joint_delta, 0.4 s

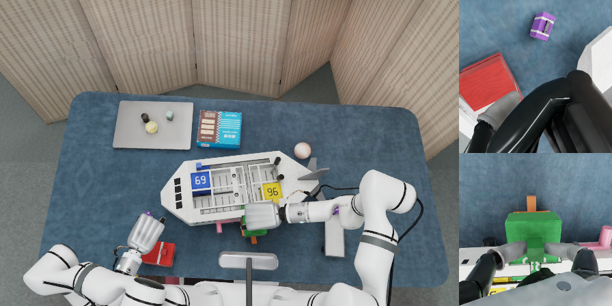R joints 77 -71 -20 -96 -111 58 -14, 251 -37 151, -1 7 -100, -15 99 7, 17, tips 3 100 118, -8 118 144, -14 80 85, -30 80 74, -46 82 67. L joints -19 -81 34 -106 88 105 60, 225 286 133, 23 -13 -97, 85 -47 26, 34, tips 9 94 125, 27 125 145, 22 86 74, 40 82 70, 57 84 61. Camera -16 50 1337, 40 0 -92, 3 -100 1

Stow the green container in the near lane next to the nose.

R509491499537492512536483i500500500 L500500500500500500500505t500501499r500500500l500500500
